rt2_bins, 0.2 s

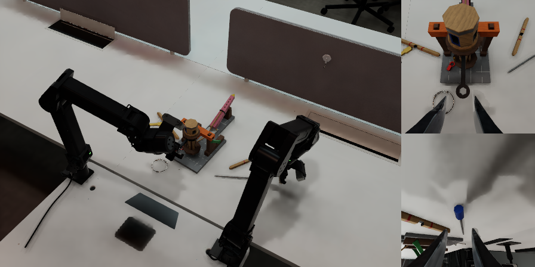R 309 -276 52, -20 43 -88, -90 -43 0, 31. L 179 24 138, 67 -8 -74, -12 -99 0, 34. Camera -491 -472 1125, 58 33 -74, 50 -86 0

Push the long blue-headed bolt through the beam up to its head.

0 128 130 119 127 129 128 163 128 128 128 128 128 128 154
